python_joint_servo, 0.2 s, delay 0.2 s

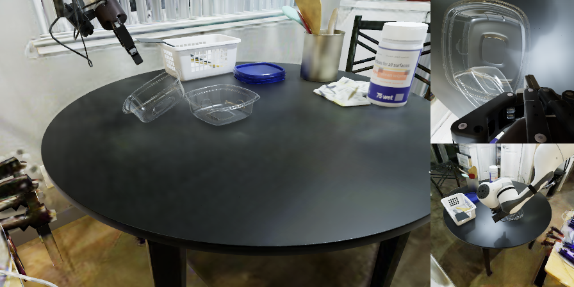R joints 24 30 11 -101 -41 108 84, 562 218 133, 12 -59 -80, 48 74 -47, 1. Camera 158 -551 314, 59 66 -48, 74 -68 -3
arm.servo_j([0.421, 0.524, 0.198, -1.764, -0.722, 1.885, 1.462])
arm.gripper.move(0.001)

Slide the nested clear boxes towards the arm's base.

arm.servo_j([0.470, 0.518, 0.174, -1.814, -0.781, 1.900, 1.624])
arm.gripper.move(0.000)
